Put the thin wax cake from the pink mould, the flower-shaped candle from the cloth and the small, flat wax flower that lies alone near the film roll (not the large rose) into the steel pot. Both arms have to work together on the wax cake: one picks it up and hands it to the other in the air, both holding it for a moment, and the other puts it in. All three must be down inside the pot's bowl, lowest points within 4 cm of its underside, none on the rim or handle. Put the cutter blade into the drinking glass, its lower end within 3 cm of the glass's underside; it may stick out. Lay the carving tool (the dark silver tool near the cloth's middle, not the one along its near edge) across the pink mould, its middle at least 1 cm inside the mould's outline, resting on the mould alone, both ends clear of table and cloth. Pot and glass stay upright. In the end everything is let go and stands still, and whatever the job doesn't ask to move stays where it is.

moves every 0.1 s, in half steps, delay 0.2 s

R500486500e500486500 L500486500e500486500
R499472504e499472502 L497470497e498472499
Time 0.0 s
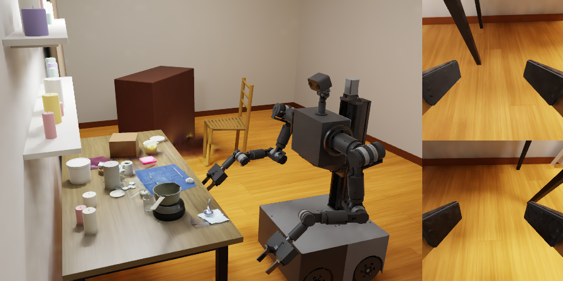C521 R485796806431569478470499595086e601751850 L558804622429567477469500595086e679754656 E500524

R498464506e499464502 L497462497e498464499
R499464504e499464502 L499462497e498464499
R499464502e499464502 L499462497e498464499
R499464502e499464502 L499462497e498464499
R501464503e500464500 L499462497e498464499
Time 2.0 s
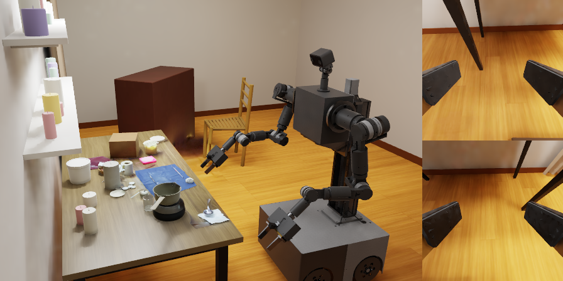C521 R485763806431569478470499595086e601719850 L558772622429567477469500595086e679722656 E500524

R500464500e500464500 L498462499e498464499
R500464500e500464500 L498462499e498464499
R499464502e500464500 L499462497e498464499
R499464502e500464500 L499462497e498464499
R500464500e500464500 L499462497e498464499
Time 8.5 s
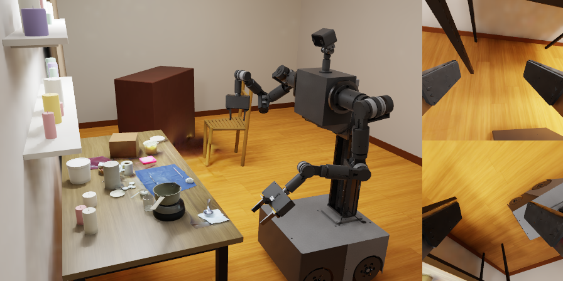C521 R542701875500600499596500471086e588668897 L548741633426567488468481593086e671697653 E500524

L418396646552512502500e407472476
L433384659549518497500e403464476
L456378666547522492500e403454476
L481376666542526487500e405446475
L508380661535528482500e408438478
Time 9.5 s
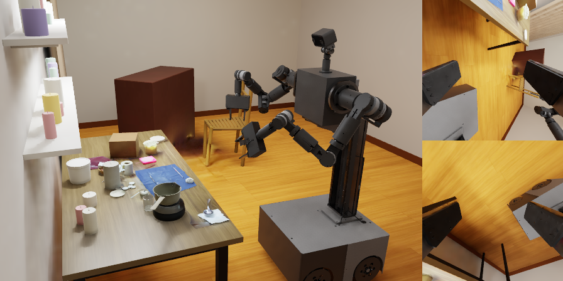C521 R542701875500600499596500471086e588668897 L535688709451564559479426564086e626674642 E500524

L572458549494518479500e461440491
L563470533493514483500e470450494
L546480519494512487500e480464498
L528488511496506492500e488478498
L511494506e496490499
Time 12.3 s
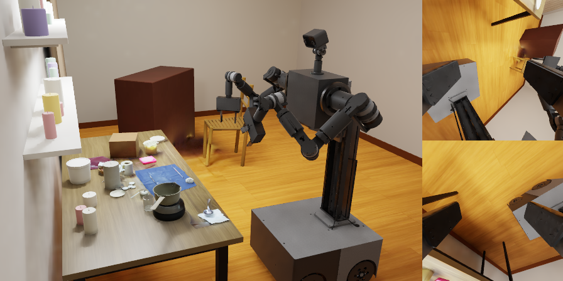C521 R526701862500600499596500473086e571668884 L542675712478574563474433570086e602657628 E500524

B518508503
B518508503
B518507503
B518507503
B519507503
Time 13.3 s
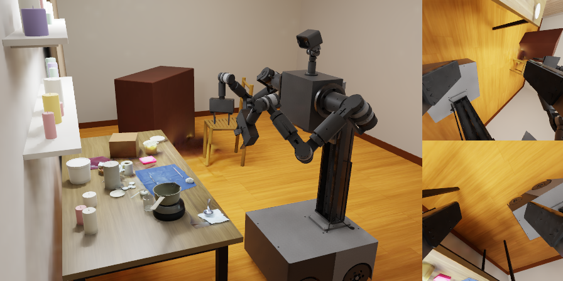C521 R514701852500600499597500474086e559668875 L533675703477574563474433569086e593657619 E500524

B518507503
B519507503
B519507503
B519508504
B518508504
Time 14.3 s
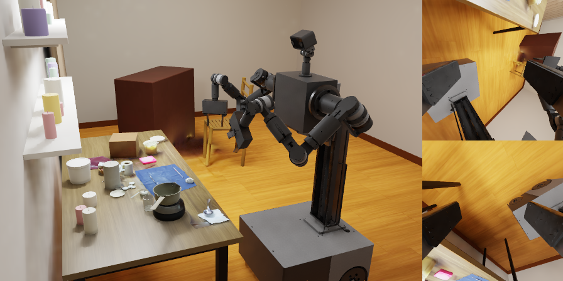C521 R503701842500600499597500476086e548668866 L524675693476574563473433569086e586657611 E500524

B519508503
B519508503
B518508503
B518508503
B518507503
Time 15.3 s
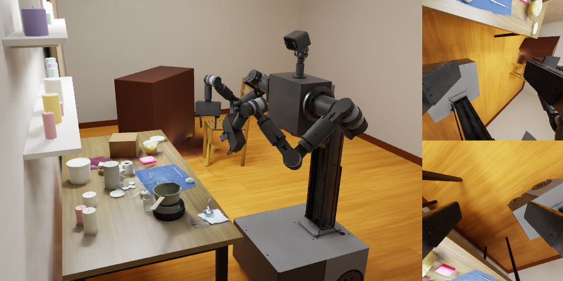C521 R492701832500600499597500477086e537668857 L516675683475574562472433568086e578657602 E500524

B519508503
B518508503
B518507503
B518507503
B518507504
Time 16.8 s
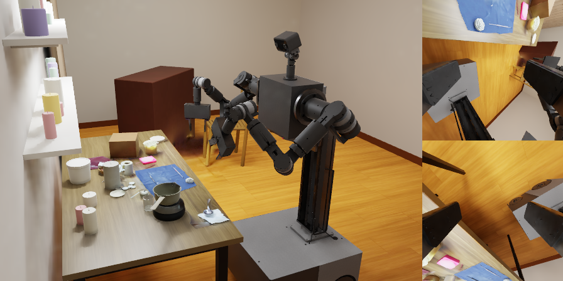C521 R476701817500600499598500479086e520668842 L503675668474574562470433568086e567657588 E500524

B519508503
B518507503
B518507503
B518507503
B518507503
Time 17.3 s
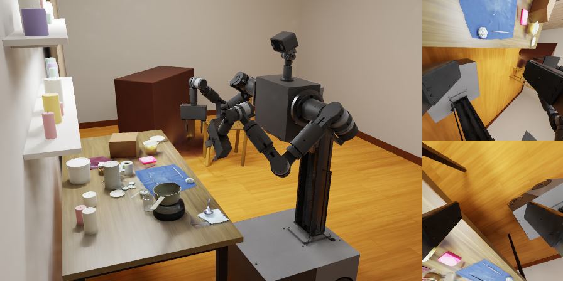C521 R471701811500600499598500480086e514668837 L498675663473574562470433568086e563657584 E500524

B519507503
B519507503
B519508503
B519508503
B518508503
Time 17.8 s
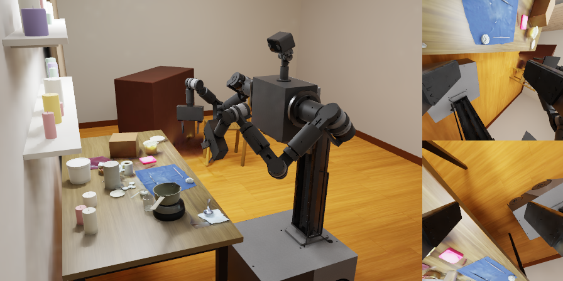C521 R466701806500600499598500481086e509668833 L494675658473574561469433567086e559657579 E500524

B518507503
B518507503
B518507503
B519507503
B519508504
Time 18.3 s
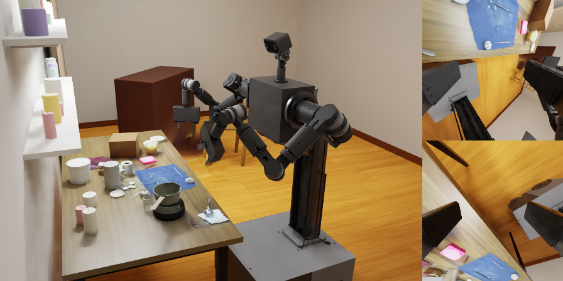C521 R460701801500600499598500481086e504668827 L490675653472574561469433567086e556657575 E500524

B519508504
B519508503
B518507503
B518507503
B518507503
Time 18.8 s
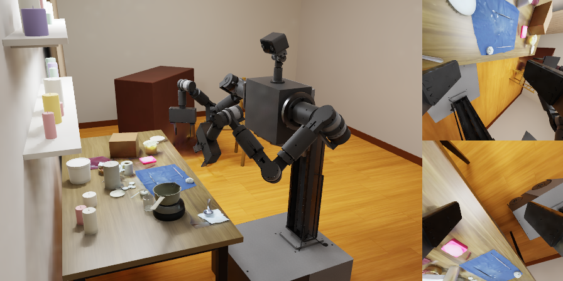C521 R455701795500600499598500482086e498668822 L486675648472574561468433567086e552657570 E500524

B518507503
B519507503
B519507503
B519507503
B519508503
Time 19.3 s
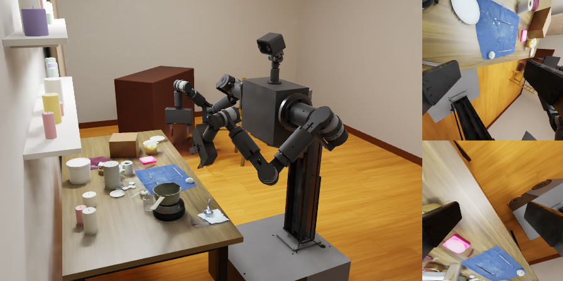C521 R450701790500600499599500483086e493668817 L482675643471574561468433567086e549657565 E500524

B518508503
B518508503
B518507503
B519507503
B519507503
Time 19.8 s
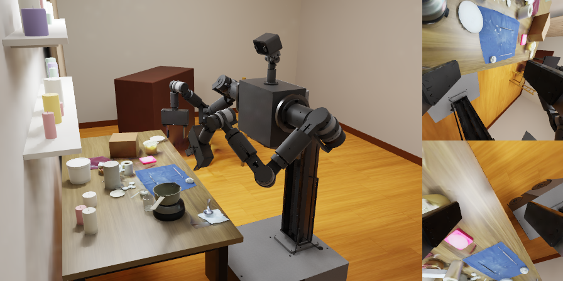C521 R445701785500600499599500483086e488668812 L478675638471574561467433566086e545657561 E500524

B519507503
B519508503
B518508503
B518508503
B518507503
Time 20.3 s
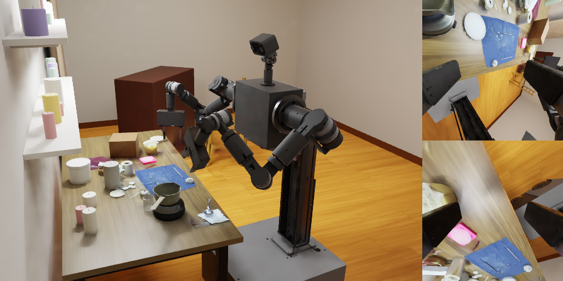C521 R440701779500600499599500484086e482668807 L474675633471574560467433566086e542657556 E500524

B518507503
B519507503
B519507503
B519507503
B519507503
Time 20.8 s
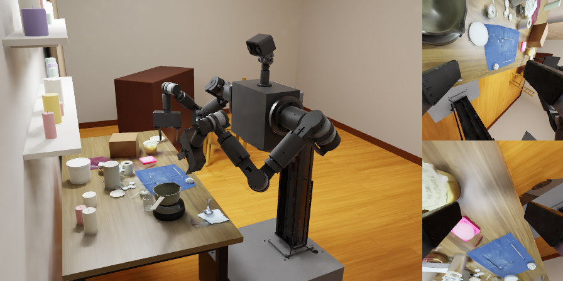C521 R435701774500600499599500485086e477668802 L470675628470574560466433566086e538657551 E500524

B518507503
B518507503
B518508503
B518508503
B519508503
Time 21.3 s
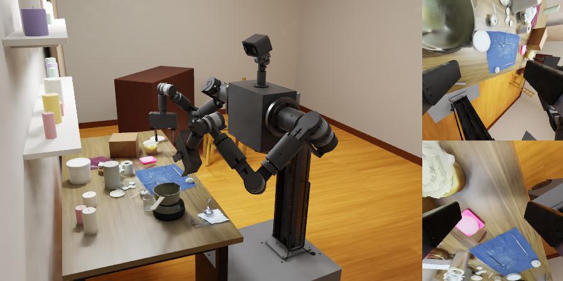C521 R429701768500600499599500486086e471668796 L465675622470574560466433566086e535657546 E500524

B519507503
B519507503
B519507504
B518507503
B518507503
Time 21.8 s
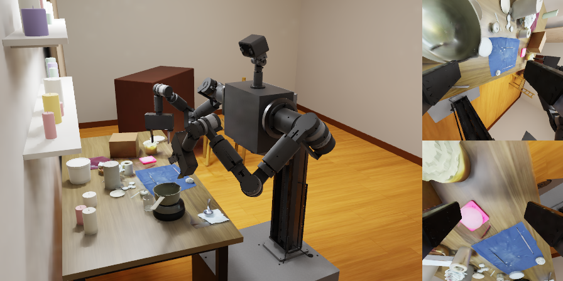C521 R425701763500600499599500486086e467668792 L462675617469574560465433566086e532657542 E500524

B518507503
B519507503
B519508503
B519508503
B519508503
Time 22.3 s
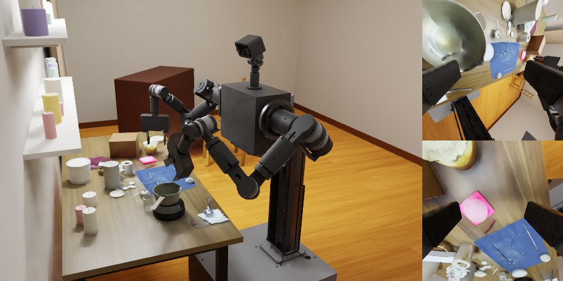C521 R420701758500600499599500487086e462668787 L458675612469574560465433565086e528657537 E500524

B518507503
B514505503
B509504502
B505502501
hold
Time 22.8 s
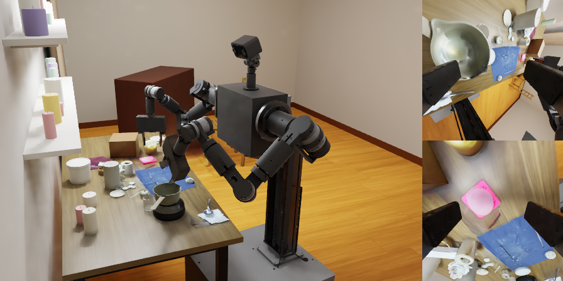C521 R415701752500600499599500488086e457668782 L454675607469574559464433565086e525657533 E500524

hold
hold
E342679
E342679
E384637
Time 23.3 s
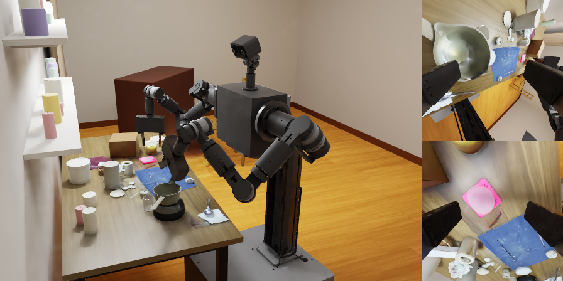C521 R415701752500600499599500488086e456668781 L454675606468574559464433565086e525657532 E497528

E453567
E492516
hold
hold
R498502504504500500460
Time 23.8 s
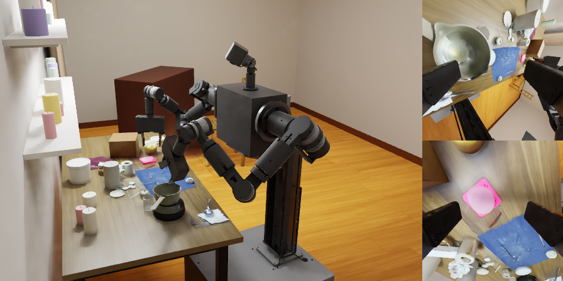C521 R415701752500600499599500488086e456668781 L454675606468574559464433565086e525657532 E469560

R497508510510500499460
R493520520526498498460
R490528529540498495461e478474499
R488532533544500495477e474474496
R486532537544500495492
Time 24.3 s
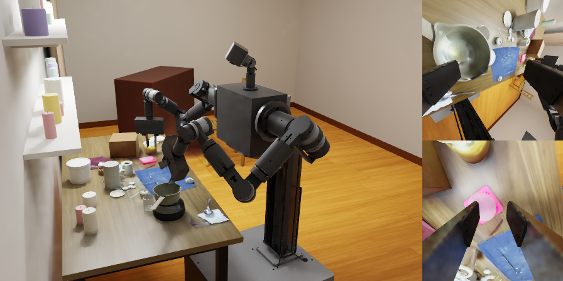C521 R414704755501599513599500489027e454667780 L454675606468574559464433565086e525657532 E469560

R486532535542498495500
R488534531540498495500
R493536518526500498500
R497538508514500499500
R498528504e498494502
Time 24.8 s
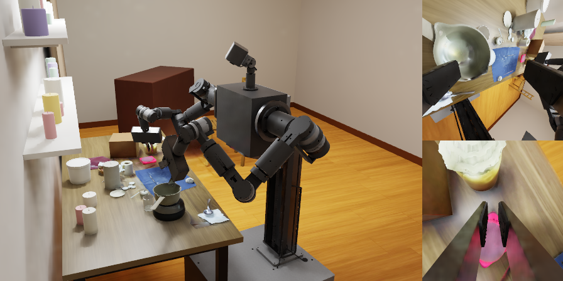C521 R411714764505587549599500489012e449665775 L454675606468574559464433565086e525657532 E469560

R500516500e498490506
R500504502
hold
hold
hold
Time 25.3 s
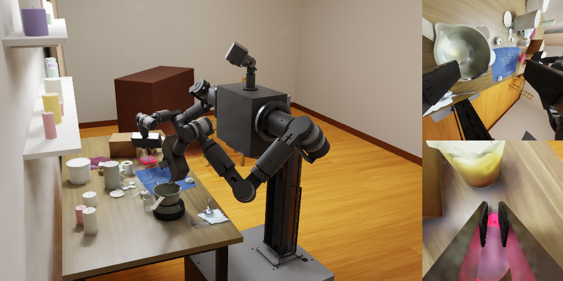C521 R411719764506585552599500490012e448665774 L454675606468574559464433565086e525657532 E469560

R498502500
R498504500
R498504500
R500504500
R500504500
R500504500
R500506500
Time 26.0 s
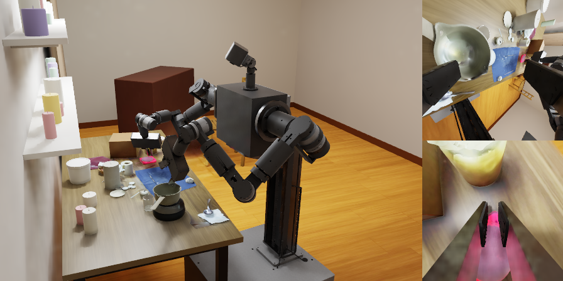C521 R410720764505585552599500490012e448665774 L454675606468574559464433565086e525657532 E469560

R498506500
R498504500
R500500500
hold
hold
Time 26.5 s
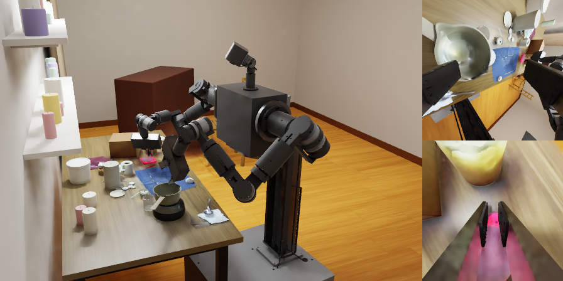C521 R410720764505585552599500490012e448665774 L454675606468574559464433565086e525657532 E469560

R500498500
R502496498
hold
R498500492500502500500
R495500486500506500500
R494500474500510500500
R492500466500512500500
R492500462500512498500
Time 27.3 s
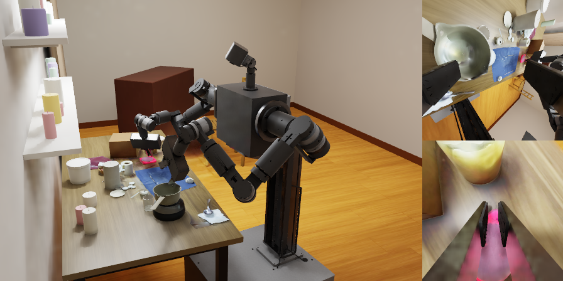C521 R410720762507585552599501486012e447665772 L454675606468574559464433565086e525657532 E469560

R490498463500512498500
R492498470500508500500
R495500478500506500500
R497500488
R500500494e494492502
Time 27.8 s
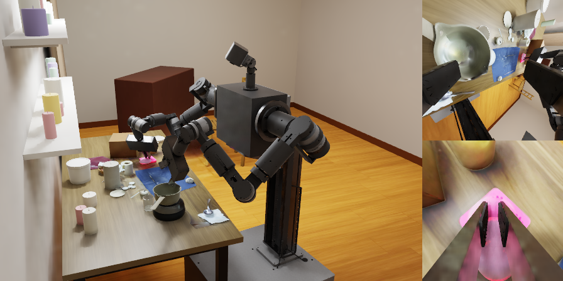C521 R408720754513584552597500476012e443667763 L454675606468574559464433565086e525657532 E469560

R500496498e496490506
R500494498
R498490496496500502540
R498488496492500503540
R497494486478500505540
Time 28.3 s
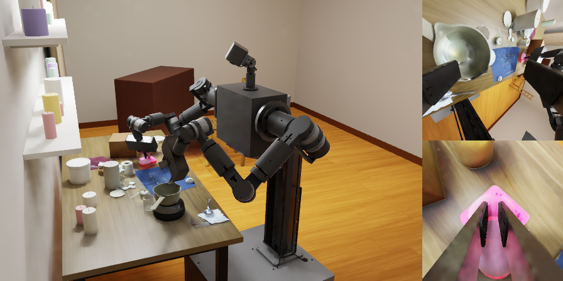C521 R408720752513585551597500476033e442666764 L454675606468574559464433565086e525657532 E469560

R496500476466500508532
R496502474462500508516
R494502474463500510500
R494502474461500510500e535492554
R494502474460500508500e539492554
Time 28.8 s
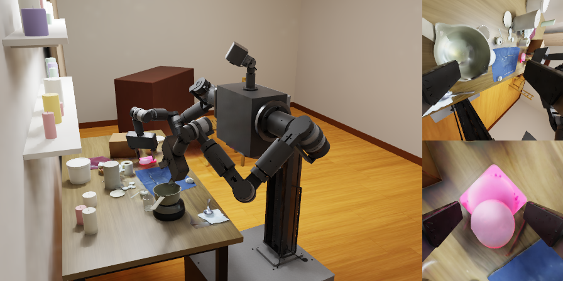C521 R407719747507596528597500475083e446665770 L454675606468574559464433565086e525657532 E469560

R497500480468500508500
R499502486476500505500
R500502494490500503500
hold
hold
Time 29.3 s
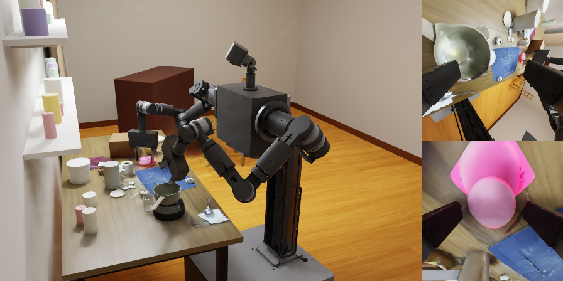C521 R406719741500600500597500475083e454665781 L454675606468574559464433565086e525657532 E469560

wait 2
R500502500
R498508502498502500500
R498514502
R500516502
R500514500
R500510500
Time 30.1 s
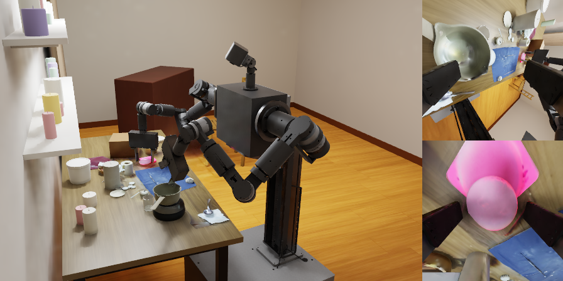C521 R405722742500600499597500475083e455665782 L454675606468574559464433565086e525657532 E469560

R500506500500500500466
R500502500500500500466
R500500500500500500482
R500500500500500500482
R500500500500500500482
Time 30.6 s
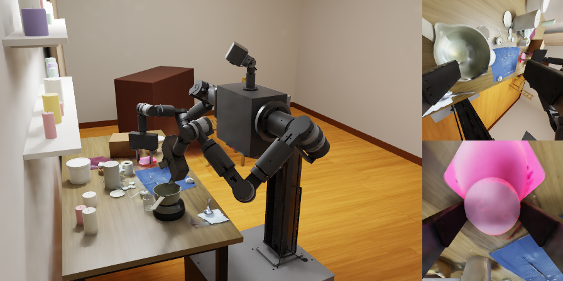C521 R405723742500600499597500474068e456665782 L454675606468574559464433565086e525657532 E469560

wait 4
R500494500
R500488500
R505472488498496500490
R510458473496494498490
R522458438492488497490
R534464410486484497490
R541468391484480495490
R543470385484478495490
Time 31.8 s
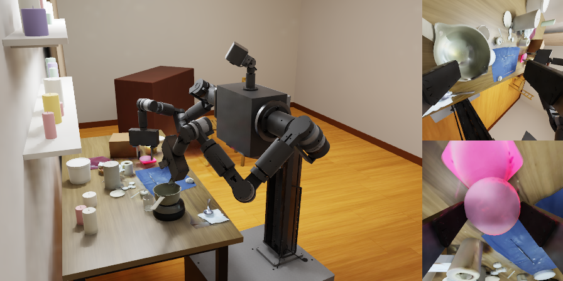C521 R409715733501600495598498480068e452666778 L454675606468574559464433565086e525657532 E469560

R545470381482478495490
R545470383482478495490
R545470385484478495490
R545468383484478495490
R547468383482478495490
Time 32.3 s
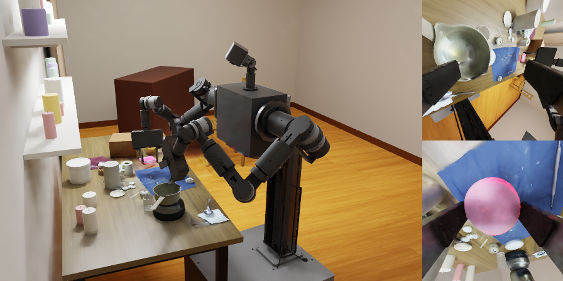C521 R420707703509598480600491500068e445670763 L454675606468574559464433565086e525657532 E469560

R547470383482478497490
R545470383480478499490e491512418
R545468383480480499490e497510418
R545468383480480499490 L500502504502500502500
R545470383480480501490 L499502510504500504500
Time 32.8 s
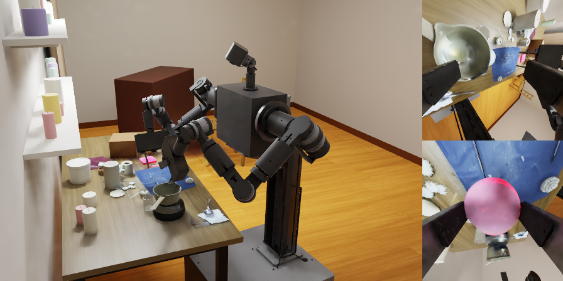C521 R433699672517593467597490522068e441672743 L454675606468574559464433565086e525657532 E468560

R545470385480480501490 L498510534512500507460
R547468385480480499490 L499516554519500509460
R543470393480482499490 L500520560521502511470
R540474403482484501490 L500520560523502513484
R526484438490490501490 L501514540514500507494
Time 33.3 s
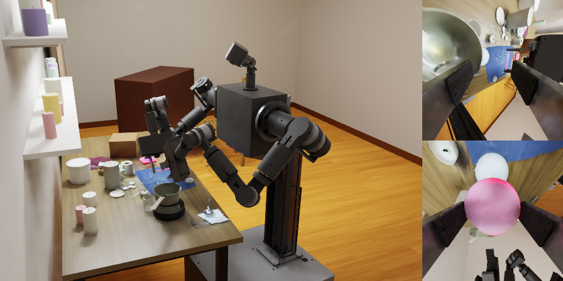C521 R444691642524585453591496540068e440672725 L453677614464566566469425558046e528664534 E468560

R514490467494494500490 L501508522508498503500
R505496488 L501502510
R500498496
hold
hold
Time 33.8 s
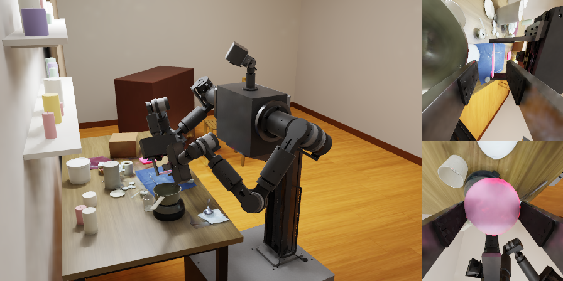C521 R449688630527582449588500547068e441671717 L454680621461557572473418550035e533672538 E468560

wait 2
L496506508
L493512516
L488520529
L486526537
L488520533
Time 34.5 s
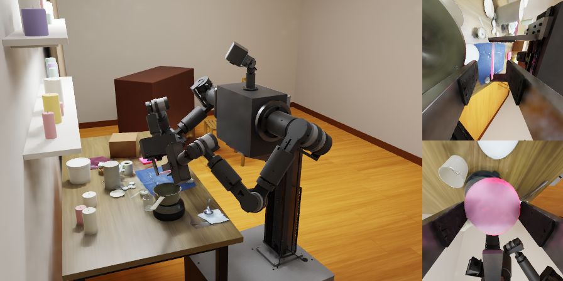C521 R449688630527582449588500547068e441670717 L452681624461557572473418550035e533673540 E468560

L491516525
L495508512500500500464
L498502504500500500464
L500498500500500500487
hold
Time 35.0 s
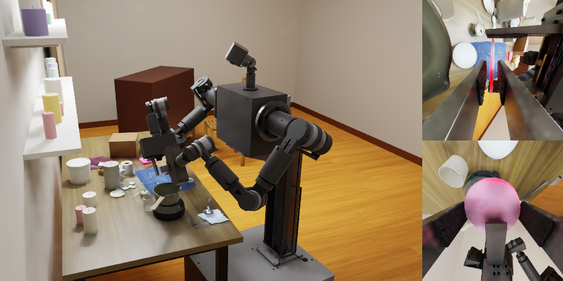C521 R449688630527582449588500547068e441670717 L450686630461557572474418550008e532674544 E468560

hold
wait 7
R500500500500500500514
R500500500500500500512
hold
hold
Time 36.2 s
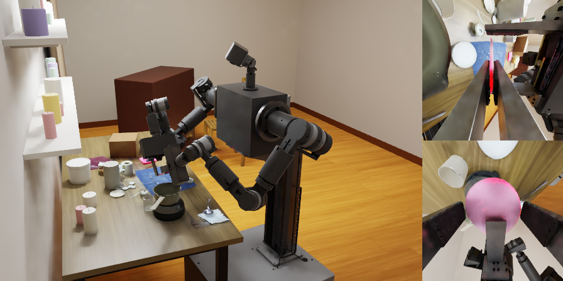C521 R449688630527582449588500547078e441670717 L450686630461557572472418549003e532674544 E468560

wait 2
R500498502 L502498498
R500496502 L502496494
R495484512 L511484475498500498498
R489470521 L519472457494502496498
R479486543508502504460 L514474435481500491498
